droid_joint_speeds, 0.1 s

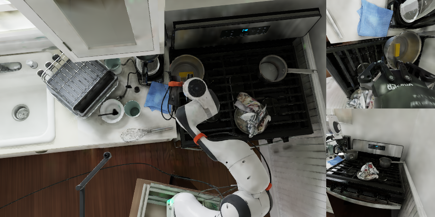R joints -65 37 85 -114 -50 124 122, 628 111 170, 26 4 -97, 95 16 26, 39. Camera 292 181 1350, 17 3 -98, 19 -98 0

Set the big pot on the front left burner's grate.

[0.18, 0.04, -0.23, 0.00, -0.10, 0.13, 0.06, 0.55]
